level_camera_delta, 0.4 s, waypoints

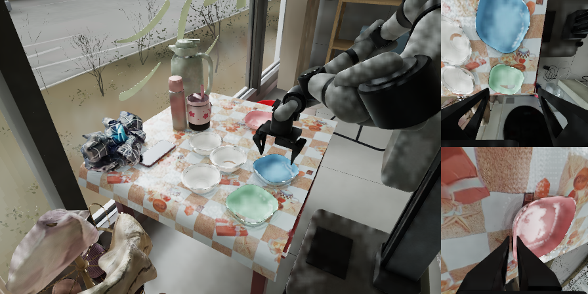R 246 647 1088, -33 93 15, -84 -36 41, 13. L 163 497 648, 0 100 1, 86 1 -50, 89. Camera 673, 0 58 81, 100 0 0

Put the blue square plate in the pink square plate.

R505482492501498500503 L501500502500500500499
